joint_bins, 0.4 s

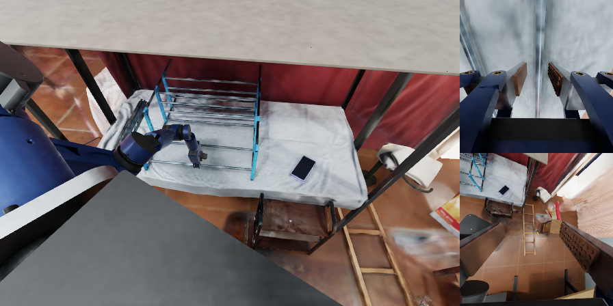R joints 81 8 -95 111 131 11, 284 -445 950, 54 0 -84, 47 -83 30, 75. L joints 51 100 30 43 -36 -83, 504 526 38, 20 10 -97, -88 -42 -23, 33. Torso joints 71. Base. Head 31 52. Camera 14 31 996, 52 32 -79, 52 -85 0

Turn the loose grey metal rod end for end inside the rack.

128 128 128 128 128 128 254 124 146 158 123 117 136 141 128 128 128 128 128 128
